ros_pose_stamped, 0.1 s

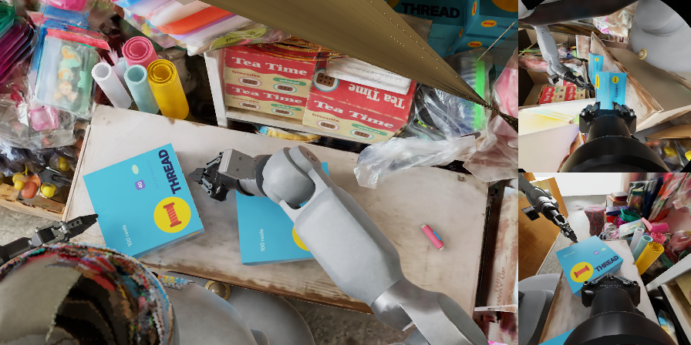R 344 70 71, 6 67 -74, 100 -9 0, 2. L 220 245 76, 61 -71 -33, -18 29 -94, 35. Camera 80 -115 1334, 23 4 -97, 18 -98 0
right_pose: {position: {x: 0.3435, y: 0.0701, z: 0.0708}, orientation: {x: -0.688, y: -0.629, z: -0.268, w: 0.242}}
right_gripper: {position: 0.0025}
left_pose: {position: {x: 0.2197, y: 0.2454, z: 0.0764}, orientation: {x: -0.264, y: 0.773, z: -0.536, w: 0.214}}
left_gripper: {position: 0.0351}

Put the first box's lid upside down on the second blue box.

right_pose: {position: {x: 0.3411, y: 0.0713, z: 0.0592}, orientation: {x: -0.689, y: -0.628, z: -0.267, w: 0.243}}
right_gripper: {position: 0.0018}
left_pose: {position: {x: 0.2237, y: 0.2380, z: 0.0743}, orientation: {x: -0.265, y: 0.773, z: -0.535, w: 0.213}}
left_gripper: {position: 0.0346}
